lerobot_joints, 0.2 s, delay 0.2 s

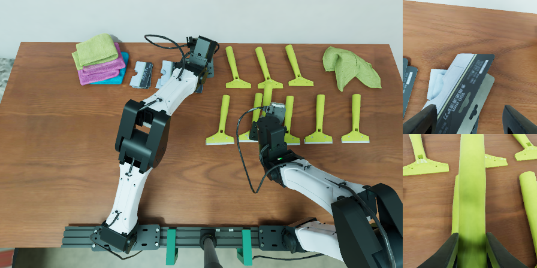R joints 21 87 29 21 26 18, 371 -188 96, 82 -15 -55, -17 -98 2, 23. L joints -25 141 114 -23 -14 -23, 589 35 86, 68 -3 -73, 5 -100 8, 52. Camera 64 34 794, 34 -1 -94, 0 -100 1
{"right_j1.pos": 21.0, "right_j2.pos": 87.5, "right_j3.pos": 28.7, "right_j4.pos": 21.4, "right_j5.pos": 25.6, "right_j6.pos": 17.7, "right_grip.pos": 24, "left_j1.pos": -25.5, "left_j2.pos": 140.6, "left_j3.pos": 114.5, "left_j4.pos": -22.7, "left_j5.pos": -13.7, "left_j6.pos": -22.9, "left_grip.pos": 55}

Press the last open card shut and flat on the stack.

{"right_j1.pos": 21.0, "right_j2.pos": 87.5, "right_j3.pos": 28.7, "right_j4.pos": 21.4, "right_j5.pos": 25.6, "right_j6.pos": 17.7, "right_grip.pos": 0, "left_j1.pos": -26.3, "left_j2.pos": 144.8, "left_j3.pos": 109.8, "left_j4.pos": -16.3, "left_j5.pos": -10.3, "left_j6.pos": -25.0, "left_grip.pos": 55}
